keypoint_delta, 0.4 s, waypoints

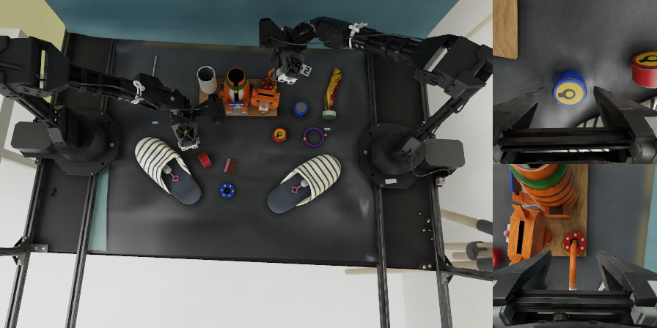R 89 832 491, -43 90 0, 0 0 100, 57. L -168 917 320, 0 100 -1, 22 -1 -97, 62. Camera 943, 1 97 23, 100 -1 0

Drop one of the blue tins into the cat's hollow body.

R509454478511505498501499506 L500500500501500496499500505
